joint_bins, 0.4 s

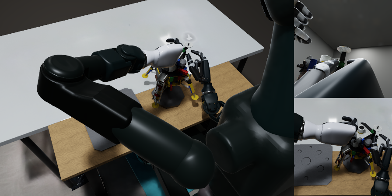R joints -14 -2 24 -2 -25 -6 -49, 448 -106 268, 63 34 70, 36 -92 12, 16, tips -31 64 213, -23 97 206, -28 67 143, -46 80 131, -69 89 130. L joints -100 52 -104 -15 95 8 28, 433 -5 318, 59 -63 -50, -71 -70 5, 0, tips 11 85 215, 3 107 212, 16 73 153, 34 84 140, 58 94 142. Camera -140 383 901, 56 -28 -78, -45 -89 0

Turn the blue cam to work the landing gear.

133 123 131 129 129 123 123 62 128 128 128 128 128 128 128 128 128 128 128 128 128 128 128 128 128 128 128 128 128 128 0 128 128 128 128 128 128 128 128 128 128 128 128 128 128 128
